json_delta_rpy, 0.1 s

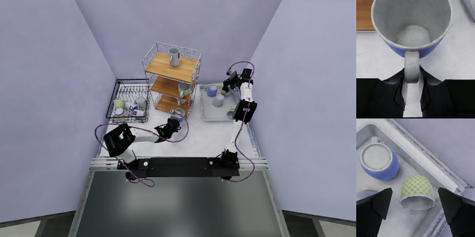R 619 -419 127, 71 45 -55, 63 -75 19, 91. L 273 15 92, 82 -32 -48, -37 -93 -1, 15. Camera -181 -1 956, 50 0 -87, -1 -100 -1

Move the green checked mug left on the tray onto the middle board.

{"right": {"position": {"x": 0.2, "y": -0.4, "z": 0.2}, "rotation": {"roll": -0.2, "pitch": -0.1, "yaw": 0.1}, "grip": 1.00}, "left": {"grip": 0.00}}
